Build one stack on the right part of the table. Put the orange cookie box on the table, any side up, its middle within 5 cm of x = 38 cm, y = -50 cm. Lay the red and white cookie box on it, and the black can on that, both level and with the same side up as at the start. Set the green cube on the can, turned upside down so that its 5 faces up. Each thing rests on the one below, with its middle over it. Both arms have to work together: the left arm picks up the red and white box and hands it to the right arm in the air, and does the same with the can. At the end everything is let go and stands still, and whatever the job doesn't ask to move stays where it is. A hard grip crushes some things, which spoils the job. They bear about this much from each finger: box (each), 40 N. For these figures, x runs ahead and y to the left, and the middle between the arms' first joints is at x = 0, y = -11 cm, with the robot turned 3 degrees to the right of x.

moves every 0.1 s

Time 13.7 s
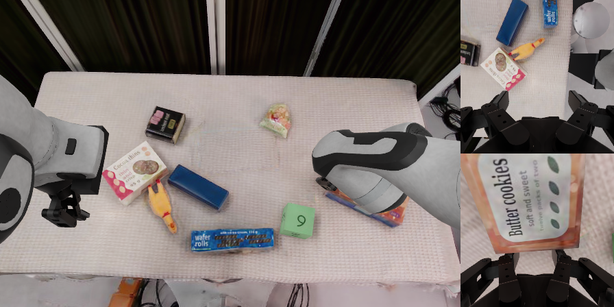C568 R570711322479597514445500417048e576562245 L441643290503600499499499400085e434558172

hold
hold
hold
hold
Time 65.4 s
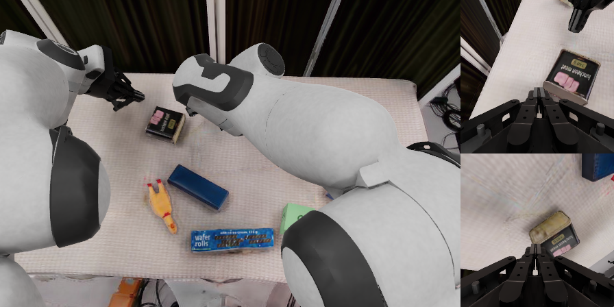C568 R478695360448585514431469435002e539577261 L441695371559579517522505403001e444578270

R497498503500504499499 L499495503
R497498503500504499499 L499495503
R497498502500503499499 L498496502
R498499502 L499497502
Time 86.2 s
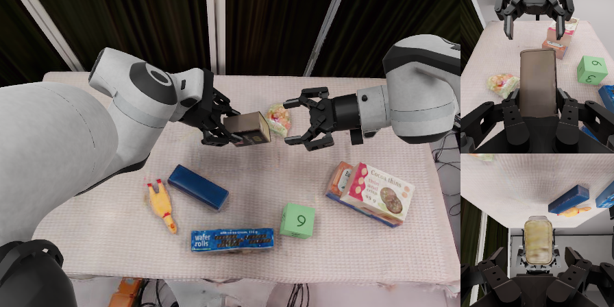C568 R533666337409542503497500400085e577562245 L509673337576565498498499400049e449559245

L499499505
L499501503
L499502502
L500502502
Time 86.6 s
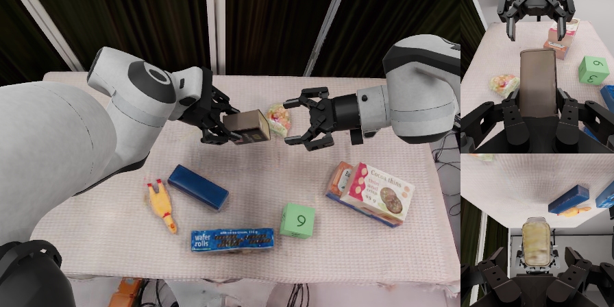C568 R533666337409542503497500400085e577562245 L509672338576564499498501400049e449559245

L500502501
L501502501
L501503501
L501503501
L501502501
L501502500
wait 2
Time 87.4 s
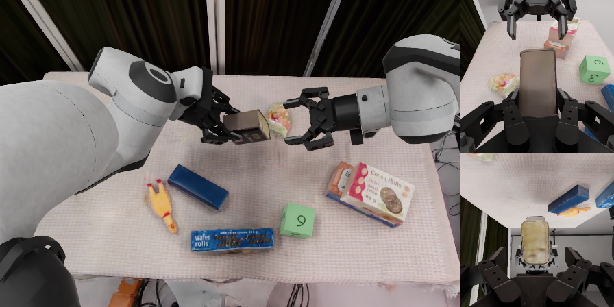C568 R533666337409542503497500400085e576562245 L509673338576565498498500400049e450560246

hold
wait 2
R487506500
R474511501
R465515501
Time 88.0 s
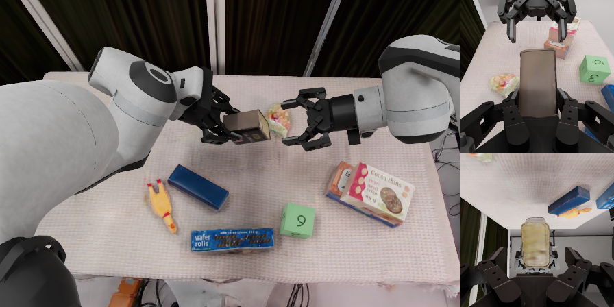C568 R531668337410544502498500400085e576563246 L509673338576565498498500400049e450560246

R460515502500500500500
R465512502
R472509501
R481505501501503501500
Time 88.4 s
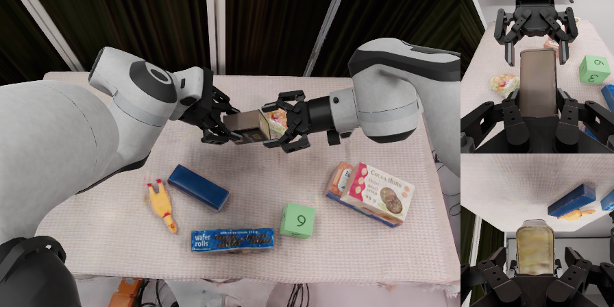C568 R521672338411545500500500400085e574564249 L509673338576565498497500400049e450560246

R487503501501503501500
R492501501501503502460
R495500500501503502460
R496499500501503502460
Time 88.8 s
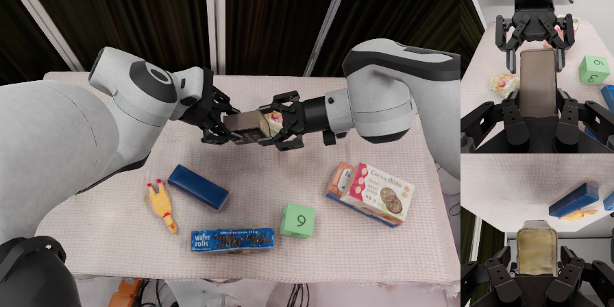C568 R520673338411545500499500400068e573564249 L509673338576564498497500400049e450560246

R496499499501502502460
R496499499501502502460
R496498499501502502460
R497498500501502502460 L501499498
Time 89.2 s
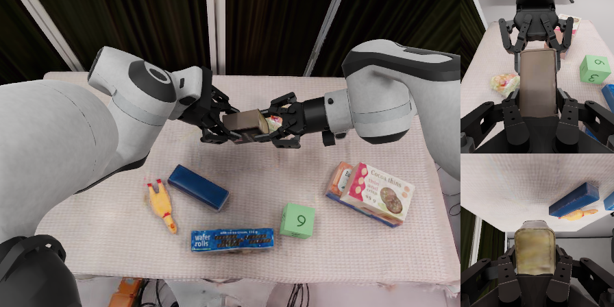C568 R519673338410544501499500400050e573564249 L508673338576565499498501400049e450560246

R497498500501502501460 L501499498
R497498500501502501460 L502499498
R498498500 L502499498
R498498500 L502499498
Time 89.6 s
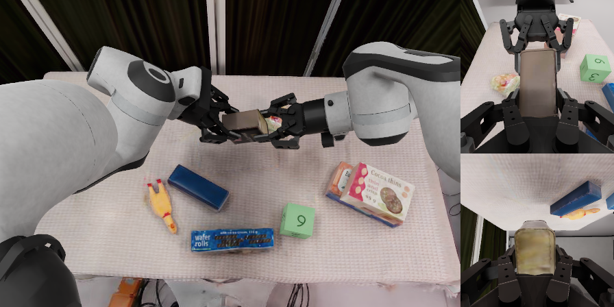C568 R519673338410543502498500400050e573564249 L508673338576565499497501400049e450560246

R499498500 L503499498
R499498500 L502499498
R498498500 L502499498498499500536
R498498501 L502499498498499500536
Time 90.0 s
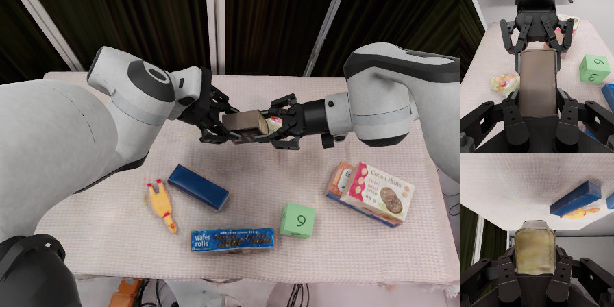C568 R519673338410543503497500400050e573564249 L508673338577564498497501400053e450560246

R498498501 L502499499498499500536
R500497500 L499501500500499501528
R503496499 L495505502501499502519
R504496499 L493507503501499502510
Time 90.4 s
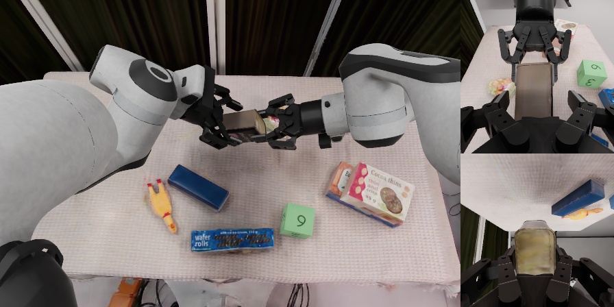C568 R517674338410544504496500400050e573564249 L510671337578563497497499400084e449559245

R504496499 L493507503
R504496499 L493507503
R503496499 L494507502
R502497498 L495507501
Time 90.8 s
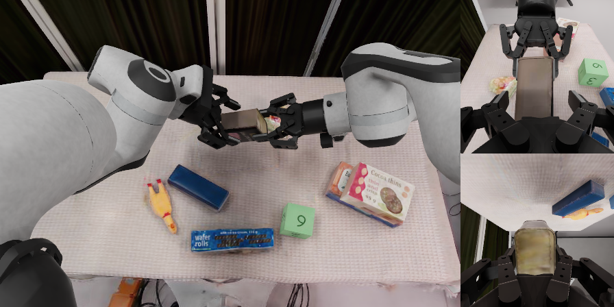C568 R518673338410544504495501400050e573564248 L509672338577564498498500400085e449559245

R501498498 L497505500
L499504500
L500502501
hold
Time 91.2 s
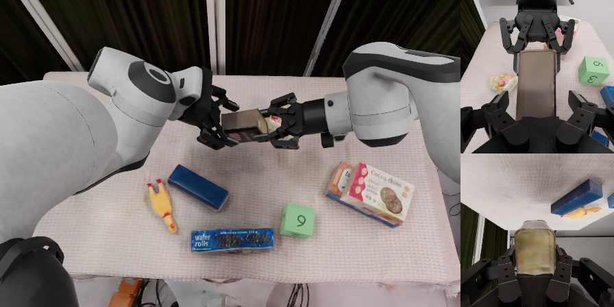C568 R519673338410543503497501400050e573564248 L509673338577564498498499400085e449560246

R514496499498500500490 L493494501
R527490498496502500490 L487488501
R534487497496503500490 L483485501
R540487494491507499490 L478477500
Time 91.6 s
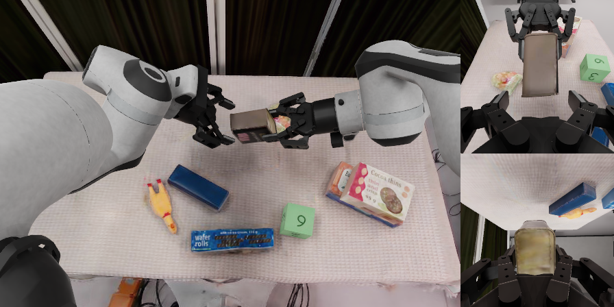C568 R525671337410543503496499400050e574563247 L505672339576565500499501400085e449559245

R540489490486511499490 L475471497
R537493485482514499490 L472466495
R535496480479516499490 L470464493498502498500
R533499476478517500490 L479472491497501499500
